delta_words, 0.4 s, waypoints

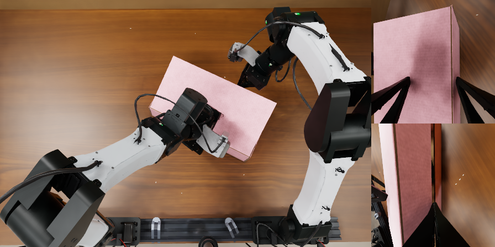R 166 688 340, -45 88 -13, 45 35 82, 0. L 79 700 211, 62 74 25, -39 57 -72, 85. Camera 788, 0 95 30, 100 0 0

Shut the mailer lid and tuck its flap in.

R left 16 down 1 near 11 tipnear 3 ccw 1 tipleft 2 L right 0 close 1
